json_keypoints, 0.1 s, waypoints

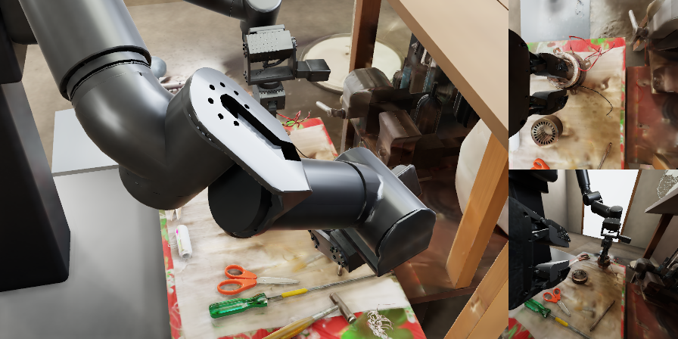R 294 -190 246, -19 88 -43, 30 -37 -88, 34. L 336 127 71, 0 0 -100, 0 -100 0, 28. Camera 102 -855 923, 15 72 -68, 98 -20 0
{"right": {"points": [317.3, -295.9, 297.7, 286.3, -180.2, 269.8, 302.3, -199.8, 222.4]}, "left": {"points": [335.3, 126.9, 191.0, 335.6, 102.9, 71.1, 335.5, 150.4, 71.0]}}

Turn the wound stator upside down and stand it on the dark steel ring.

{"right": {"points": [317.2, -296.2, 297.6, 286.2, -180.6, 269.5, 302.1, -200.1, 222.4]}, "left": {"points": [335.2, 126.6, 191.0, 335.6, 103.0, 71.0, 335.4, 150.3, 71.0]}}
